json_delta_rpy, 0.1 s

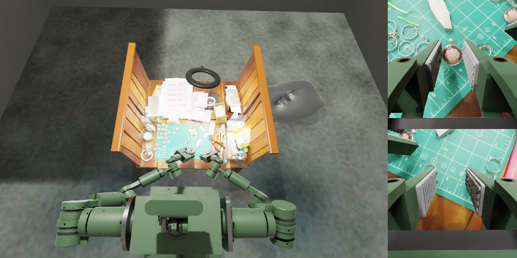R 454 -147 53, 38 19 -90, 44 -90 0, 33. L 480 -59 38, 43 -41 -80, -68 -74 2, 25. Camera 24 -42 1487, 41 -2 -91, 1 -100 2

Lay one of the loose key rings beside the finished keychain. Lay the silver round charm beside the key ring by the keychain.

{"right": {"position": {"x": -1.0, "y": -4.8, "z": 2.0}, "grip": 0.41}, "left": {"position": {"x": -0.8, "y": -5.5, "z": 0.1}, "rotation": {"roll": -0.5, "pitch": -0.6, "yaw": -0.6}, "grip": 0.21}}
